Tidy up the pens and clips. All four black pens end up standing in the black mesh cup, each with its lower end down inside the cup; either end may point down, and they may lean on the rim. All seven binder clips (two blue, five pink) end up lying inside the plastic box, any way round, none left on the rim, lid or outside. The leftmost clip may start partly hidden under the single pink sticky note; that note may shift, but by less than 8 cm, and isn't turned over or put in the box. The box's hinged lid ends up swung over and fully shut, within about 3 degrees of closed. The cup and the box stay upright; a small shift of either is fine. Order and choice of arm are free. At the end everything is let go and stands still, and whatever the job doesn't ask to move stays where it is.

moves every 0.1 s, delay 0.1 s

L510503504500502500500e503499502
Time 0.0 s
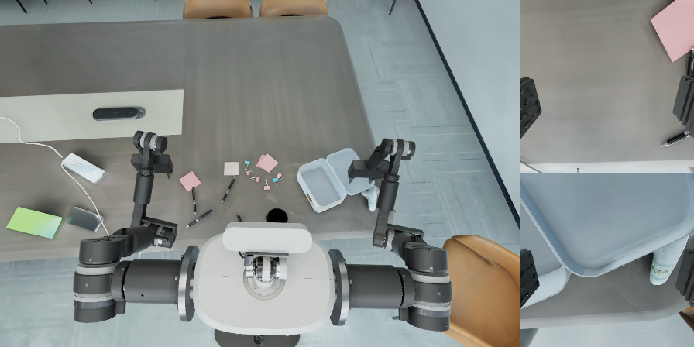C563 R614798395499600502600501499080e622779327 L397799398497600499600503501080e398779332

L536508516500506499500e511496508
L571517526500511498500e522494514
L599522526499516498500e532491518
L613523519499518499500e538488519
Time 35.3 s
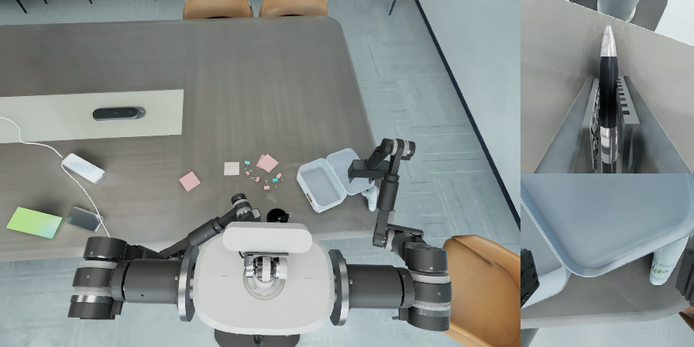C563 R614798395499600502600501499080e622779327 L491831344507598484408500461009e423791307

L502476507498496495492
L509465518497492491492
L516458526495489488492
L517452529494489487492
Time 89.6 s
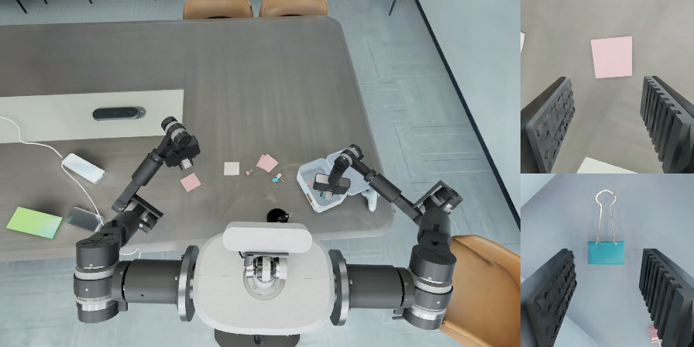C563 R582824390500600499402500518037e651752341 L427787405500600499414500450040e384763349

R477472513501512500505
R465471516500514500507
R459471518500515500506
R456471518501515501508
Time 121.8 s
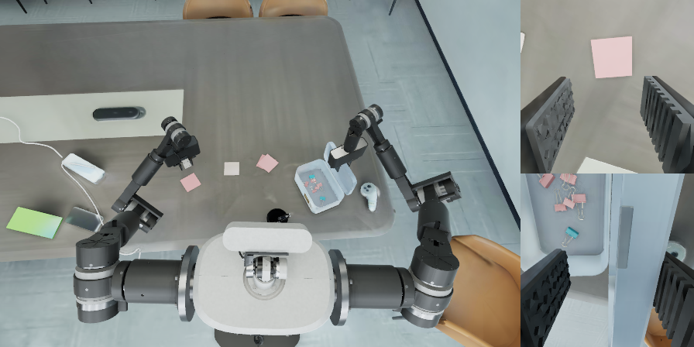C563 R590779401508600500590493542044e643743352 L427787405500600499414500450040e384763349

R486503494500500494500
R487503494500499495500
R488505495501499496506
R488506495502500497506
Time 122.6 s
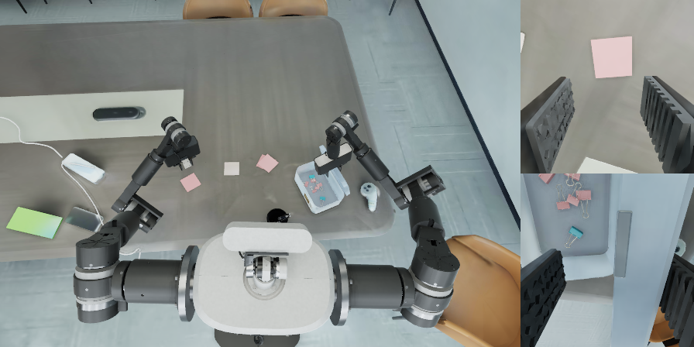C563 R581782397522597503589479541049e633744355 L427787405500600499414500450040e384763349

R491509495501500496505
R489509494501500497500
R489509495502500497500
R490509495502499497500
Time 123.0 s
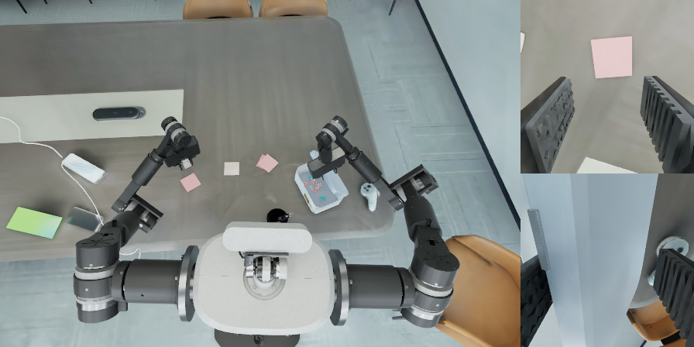C563 R577786395527596505587473540054e629746355 L427787405500600499414500450040e384763349

R493506496
R494507497500500498506
R494511497501500497506
R492512496502500496500
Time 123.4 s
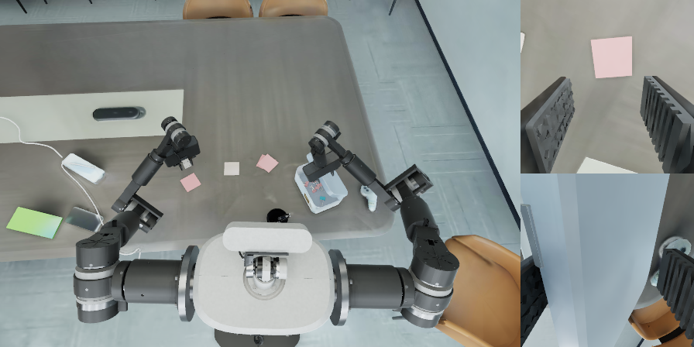C563 R574789394531595507586469540059e625747355 L427787405500600499414500450040e384763349

R493512495501500496500
R492512495501499497500
R494509497
R495510497501500497509
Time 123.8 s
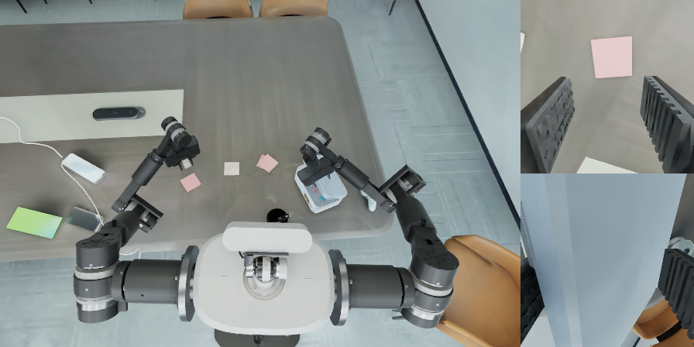C563 R571794392536593509584464540060e621749354 L427787405500600499414500450040e384763349

R496512498502500496509
R496514497501500497500
R497514497501500497500
R496513498502500496500
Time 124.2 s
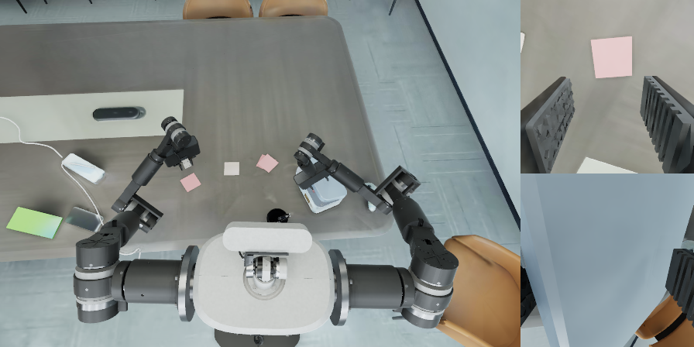C563 R570799392540591511583459538068e618751354 L427787405500600499414500450040e384763349

R492507496
R488502493
R486492493
R484484493
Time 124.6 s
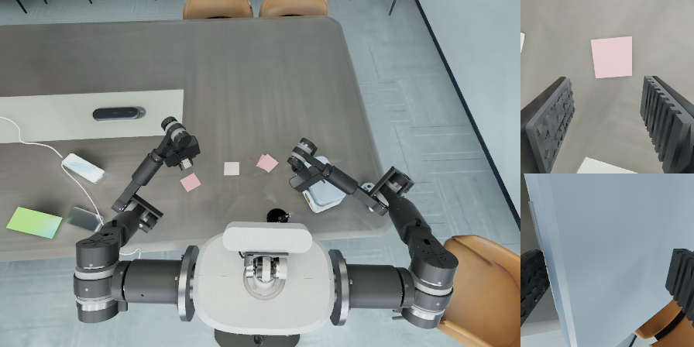C563 R566801390543589512581456538068e614752353 L427787405500600499414500450040e384763349

R486471495
R489461496
R493457499
R495456500
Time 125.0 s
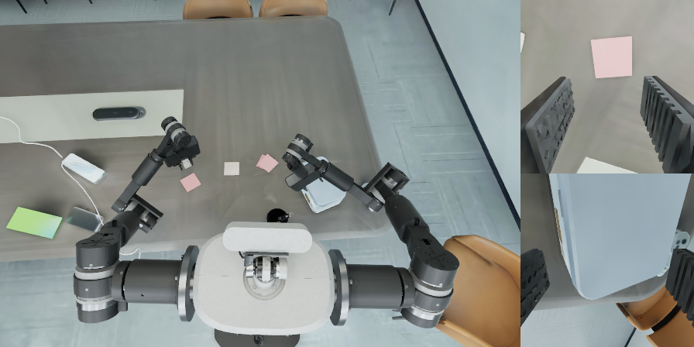C563 R562789387544589512581455538068e609749356 L427787405500600499414500450040e384763349

R497474502
R498493502
hold
hold
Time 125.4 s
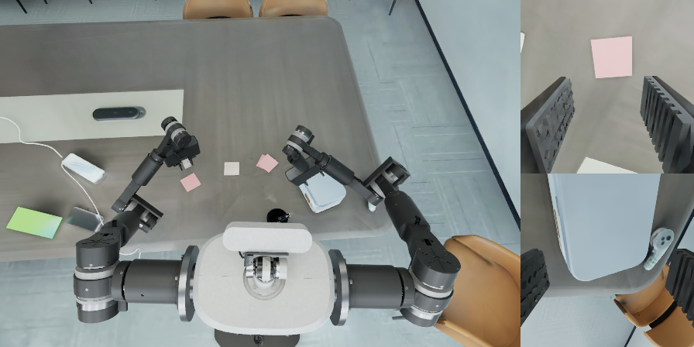C563 R561779388543589513581455537068e607744359 L427787405500600499414500450040e384763349

hold
hold
hold
hold
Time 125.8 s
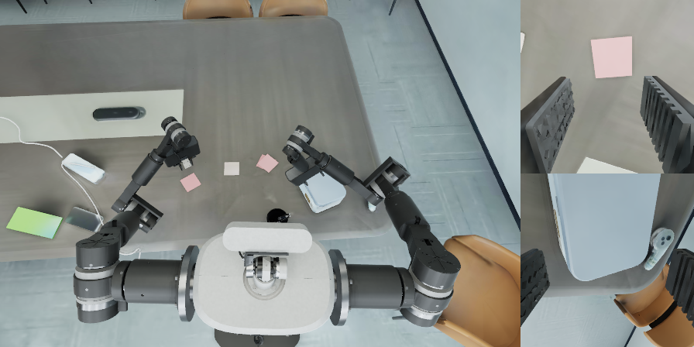C563 R561779388543589513581455537068e607744359 L427787405500600499414500450040e384763349

hold
hold
hold
hold
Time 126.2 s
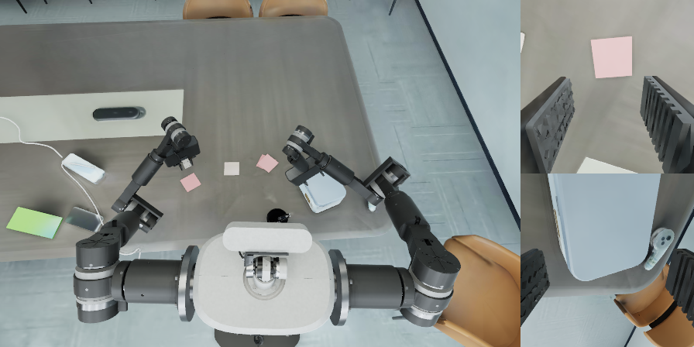C563 R561779388543589513581455537068e607744359 L427787405500600499414500450040e384763349

hold
hold
hold
hold
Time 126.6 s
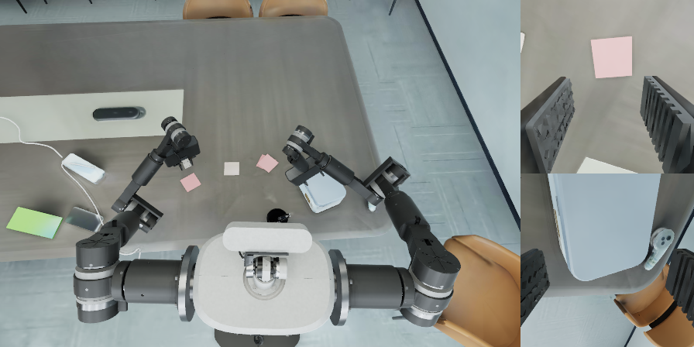C563 R561779388543589513581455537068e607744359 L427787405500600499414500450040e384763349

done
